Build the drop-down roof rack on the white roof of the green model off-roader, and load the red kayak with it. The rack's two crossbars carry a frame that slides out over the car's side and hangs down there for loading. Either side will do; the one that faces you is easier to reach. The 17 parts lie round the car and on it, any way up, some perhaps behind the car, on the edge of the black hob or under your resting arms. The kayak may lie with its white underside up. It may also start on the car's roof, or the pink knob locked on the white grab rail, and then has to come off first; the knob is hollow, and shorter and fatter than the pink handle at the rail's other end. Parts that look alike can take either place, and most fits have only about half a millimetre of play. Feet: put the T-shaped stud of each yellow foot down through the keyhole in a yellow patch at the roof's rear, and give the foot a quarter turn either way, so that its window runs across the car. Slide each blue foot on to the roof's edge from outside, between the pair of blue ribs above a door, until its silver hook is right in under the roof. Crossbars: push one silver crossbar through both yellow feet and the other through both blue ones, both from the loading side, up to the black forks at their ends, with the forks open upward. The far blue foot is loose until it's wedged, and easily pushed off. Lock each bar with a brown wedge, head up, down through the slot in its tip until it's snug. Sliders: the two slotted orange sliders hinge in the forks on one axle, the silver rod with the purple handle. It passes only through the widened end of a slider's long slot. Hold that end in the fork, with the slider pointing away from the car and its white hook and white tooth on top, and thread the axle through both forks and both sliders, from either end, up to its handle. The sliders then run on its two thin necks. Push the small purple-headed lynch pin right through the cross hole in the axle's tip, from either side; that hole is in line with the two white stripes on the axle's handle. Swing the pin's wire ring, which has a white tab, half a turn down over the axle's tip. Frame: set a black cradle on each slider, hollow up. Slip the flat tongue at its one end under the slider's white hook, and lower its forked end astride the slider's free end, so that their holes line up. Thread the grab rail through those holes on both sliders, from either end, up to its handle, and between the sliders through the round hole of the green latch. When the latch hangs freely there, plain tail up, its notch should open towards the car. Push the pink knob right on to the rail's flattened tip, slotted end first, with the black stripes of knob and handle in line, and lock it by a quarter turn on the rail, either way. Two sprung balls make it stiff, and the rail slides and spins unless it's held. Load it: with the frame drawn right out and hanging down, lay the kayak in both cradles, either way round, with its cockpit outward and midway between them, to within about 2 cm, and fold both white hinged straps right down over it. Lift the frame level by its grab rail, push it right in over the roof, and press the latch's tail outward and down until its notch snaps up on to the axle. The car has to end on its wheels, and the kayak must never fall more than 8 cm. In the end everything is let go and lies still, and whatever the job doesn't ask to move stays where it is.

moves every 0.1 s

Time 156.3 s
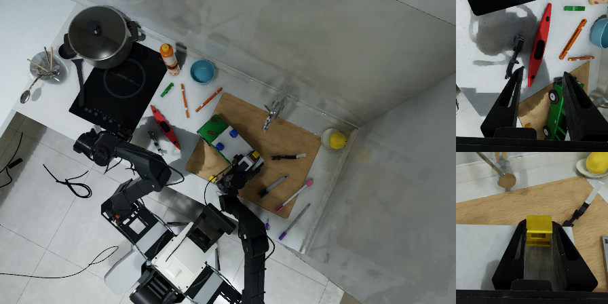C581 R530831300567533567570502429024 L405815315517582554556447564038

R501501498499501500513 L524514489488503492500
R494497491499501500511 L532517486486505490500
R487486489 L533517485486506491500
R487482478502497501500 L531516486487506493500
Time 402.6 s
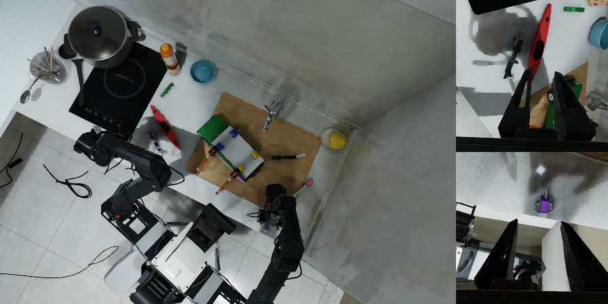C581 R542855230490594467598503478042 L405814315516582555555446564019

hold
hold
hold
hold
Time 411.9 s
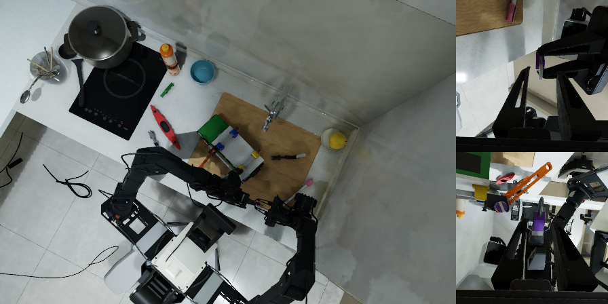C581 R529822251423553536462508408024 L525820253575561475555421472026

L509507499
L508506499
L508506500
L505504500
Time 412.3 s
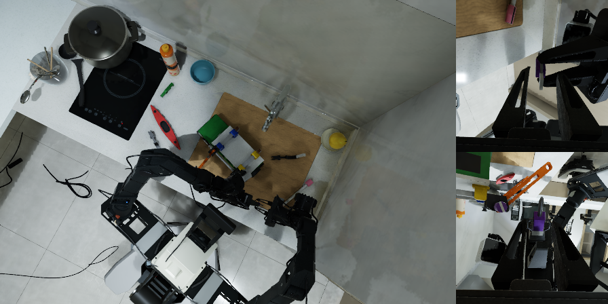C581 R529822251423553536462508408024 L528822251575561476555421473026

L505504501
L506504501
L506503501
L504502501500500500474
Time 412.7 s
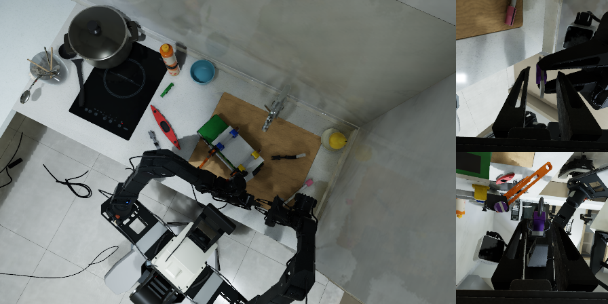C581 R529822251423553536462508408024 L530823251575561476556421473026

L502501501500500500474
L501500502500500500489
L501500502500500500491
L501500502500500500491
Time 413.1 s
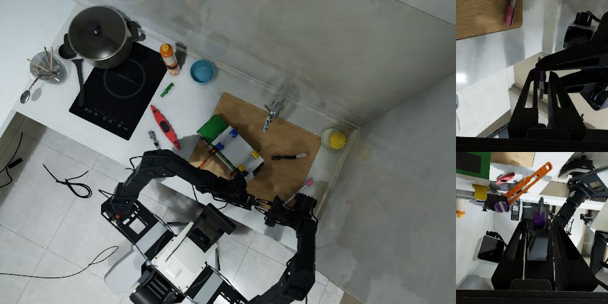C581 R529822252423553536462508408024 L530823251575561476555421473009

L501500502500500500491
hold
hold
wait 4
R500500500501500500516
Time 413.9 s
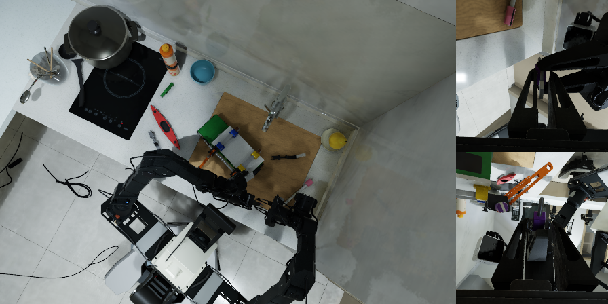C581 R529822252423553537462509408025 L530823251575561475555421473009

R500500500501500500516
R500500500500500500513
L499499498
L499499498
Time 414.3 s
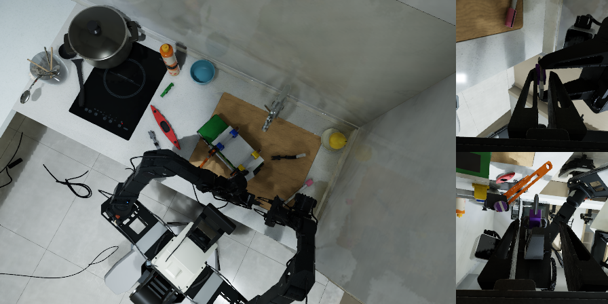C581 R529821251423553537462509408039 L531824252575562476556421473009

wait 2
R509496497
R517492493
R523488493
R523486492
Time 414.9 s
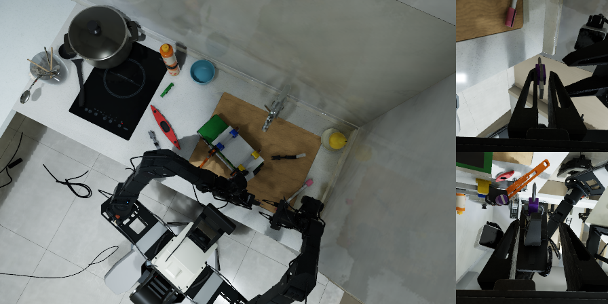C581 R533818249423553536463509408039 L530824252575562476556421473009

R512491500504498495540 L491492508504501503491
R500497507508495491540 L481485517508502506491
R494499508508494492540 L482480518508502504491
R493498508507495493521 L482479523508501503491
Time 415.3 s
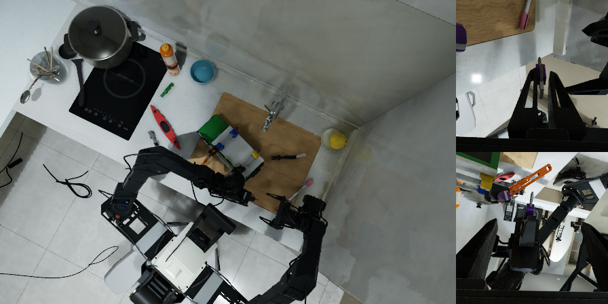C581 R535817249425556536469518407085 L525821256570568480560428466009

R494498509508495492508 L477484525509502506491
R494497509509494492500 L475485528510502506491
R494497508509494491500 L475484530511502506491
R494498509509494491500 L474486530511502507491
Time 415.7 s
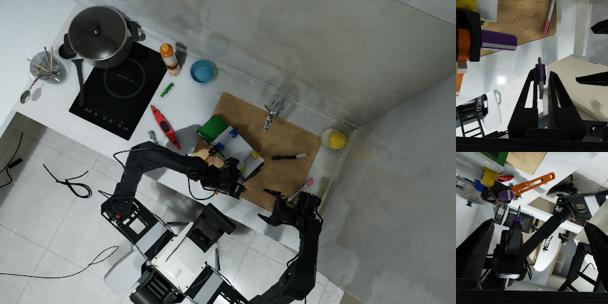C581 R533817253430561536479531407092 L516817265562577487565440453009

R493497508508494492500 L476487527510501506491
R493498508508494492500 L476489527510501506491
R493499510509493492500 L474491528510502507491
R494499509508494492500 L475492527510502507491
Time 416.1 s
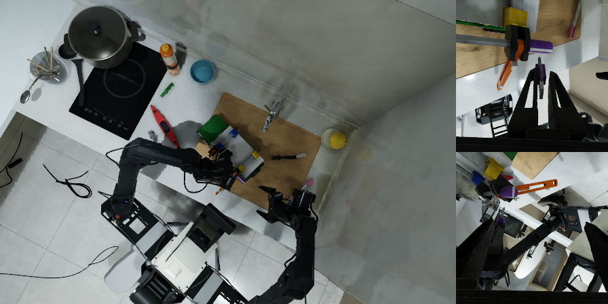C581 R530816256434565537492543410092 L506814275554584498569454443009

R494499509508494492500 L475492528510502507491
R493500509508494492500 L473493528511502507491
R493500509508495493500 L475494527510501506491
R493500509508494492500 L474495526510502507491
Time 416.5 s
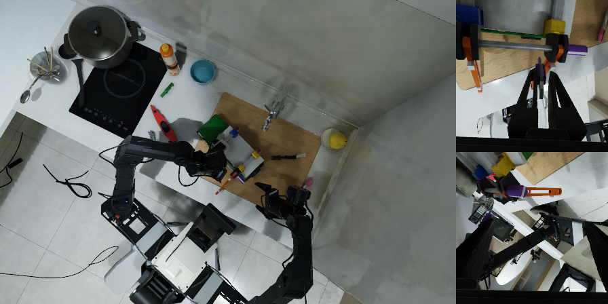C581 R528815259438568540504554416092 L497812285545589509570470435009

R493500509508493491500 L472496528511502508491
R493500508507494493500 L474497526510502507491
R492501509507494492500 L475500526510501507491
R492501510508493491500 L473503528511501507491
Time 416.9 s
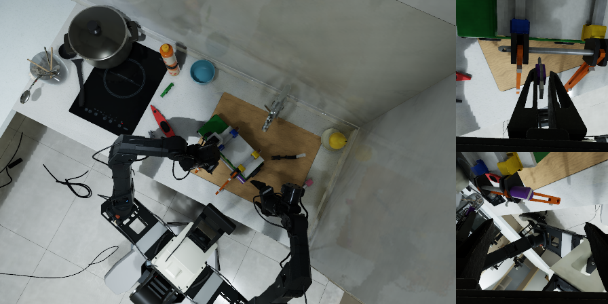C581 R526816262443571542519561423092 L487811295537590521570488430009

R492500508507494493500 L476504523509501506491
R493501510508494492500 L486509517505500504491
R491501511511492489500 L494515513503500502491
R489501512511491488500 L497512508
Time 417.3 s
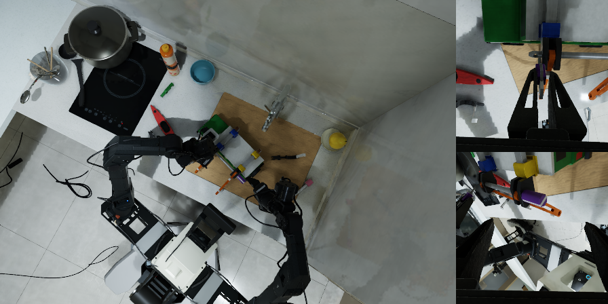C581 R523815266449572547535567435092 L481815303532590529569499428009

R488501511511491489500 L497505503
R488500512511491489500
R488501512510491489500
R488501512511491489500
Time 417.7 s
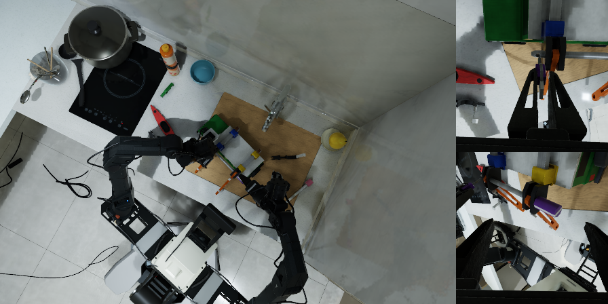C581 R519814272455572553557569454092 L481817303530591529570500428009

R489502512511492488500
R489502511510492488500
R488502512510491489500
R488502512511491489500
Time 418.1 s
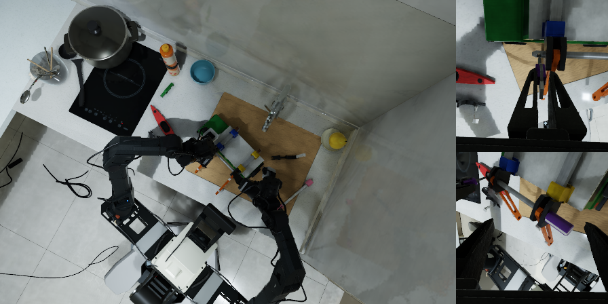C581 R515814277461570560573563473092 L481817303530591529570500428009

R488503512511491488500
R488503511510491488500
R488502511510492489500
R489502511511492489500
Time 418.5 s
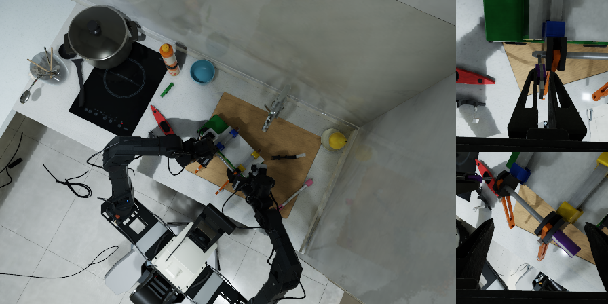C581 R511813281465566566585552493092 L481817303530591529570500428009

R489502511511491488500
R489503511510491488500
R488503512510492489500
R489503511509492489500
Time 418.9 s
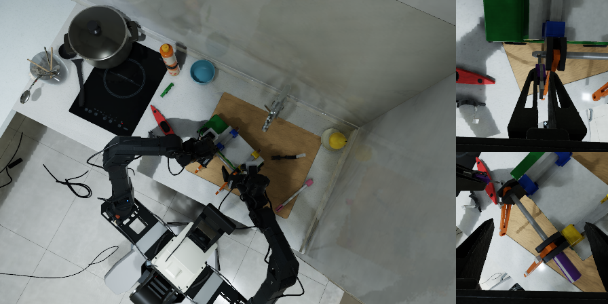C581 R508813286467561572593536512092 L481817303530591529570500428009

R490504509508493491500
R492503507506495493500
R495503504503498496500
R495502504503498496500
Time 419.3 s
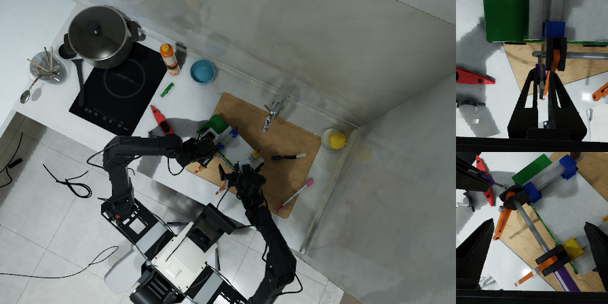C581 R505813289468557575594526520092 L481817303530591529570500428009

R495502505505496495500
R494503505505495494500
R494504505505496494500
R495503503503497497500
